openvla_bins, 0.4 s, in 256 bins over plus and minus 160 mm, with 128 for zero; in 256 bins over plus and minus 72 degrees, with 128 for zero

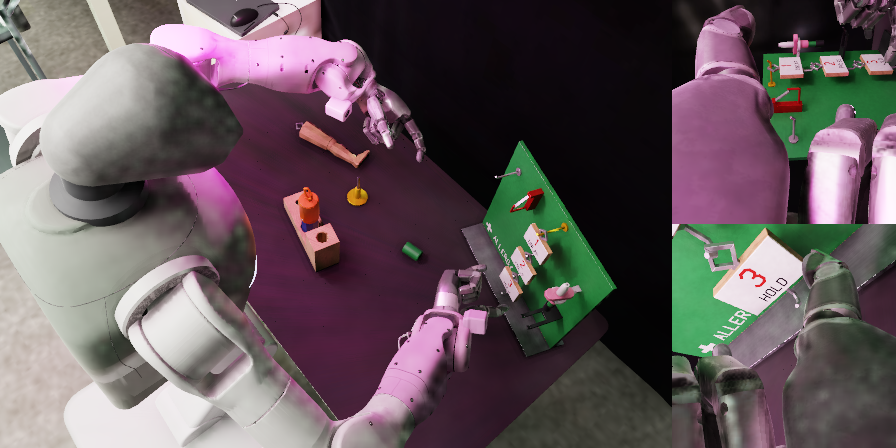R 333 132 1153, 94 -23 25, 32 82 -47, 81, tips -60 -51 201, -59 -148 199, -26 -78 97, -6 -81 91, 13 -87 80. L 128 -144 1124, 9 94 -34, 65 21 73, 84, tips -61 51 195, -65 152 194, -28 80 95, -8 83 91, 11 89 81. Camera 1156, 0 -51 -86

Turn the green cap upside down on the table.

109 119 101 128 128 129 126 134 114 128 135 145 129 128 128 128 128 128 128 128 128 128 128 128 128 128 128 128 230 128 128 128 128 128 128 128 128 128 128 128 128 128 128 128
